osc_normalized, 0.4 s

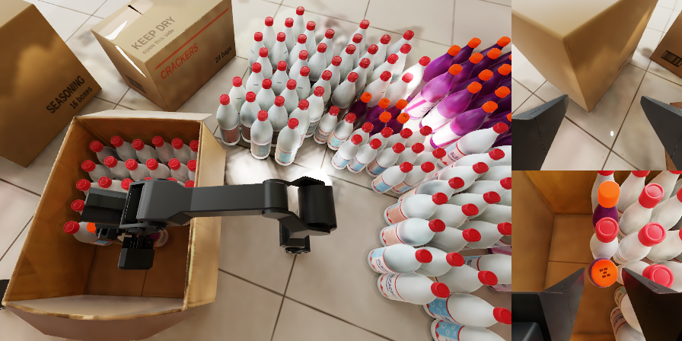R 76 -12 175, 8 50 -86, 98 -17 -1, 43. L 348 397 287, 76 0 -64, 0 -100 -1, 86. Camera -72 -260 757, 39 -8 -92, -18 -98 1

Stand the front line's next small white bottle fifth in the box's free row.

[0.154, -0.265, 0.302, -0.030, 0.011, -0.162, -0.01, 0.000, 0.000, 0.000, 0.000, 0.000, 0.000, -1.00]
